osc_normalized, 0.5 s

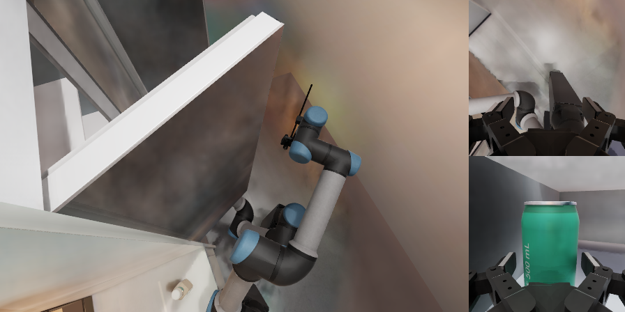R 625 102 402, 41 91 0, 91 -41 0, 83. L 125 -487 605, 0 0 -100, -99 -12 0, 85. Camera 200 10 1546, 16 -35 -92, -91 -42 0

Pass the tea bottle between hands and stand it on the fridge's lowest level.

[-0.131, -0.300, 0.229, 0.000, 0.000, 0.000, -0.96, 0.000, 0.000, 0.000, 0.000, 0.000, 0.000, -1.00]
